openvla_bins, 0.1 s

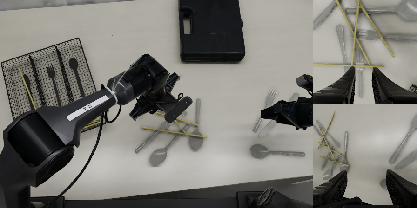R 313 32 750, -51 9 85, 85 22 49, 59. L 2 1 799, 7 29 95, -72 67 -16, 25. Camera 849, 2 -37 -93

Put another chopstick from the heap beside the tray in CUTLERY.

128 128 128 128 128 128 152 132 128 129 128 130 131 66
